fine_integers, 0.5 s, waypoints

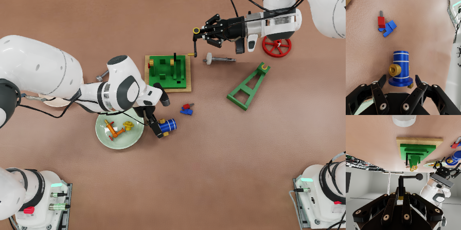R 548 -81 204, 2 97 -23, -100 0 -7, 17. L 220 87 27, -43 -31 -85, -78 -34 52, 88. Camera -66 13 1039, 33 1 -94, -2 -100 -2
54769,-8084,20422,-13962,13302,10356,1676,22016,8673,2671,22089,-13926,-2858,8811

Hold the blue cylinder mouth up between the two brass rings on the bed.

54795,-8118,20414,-13975,13322,10356,0,21997,8988,2935,22109,-13924,-2845,4846
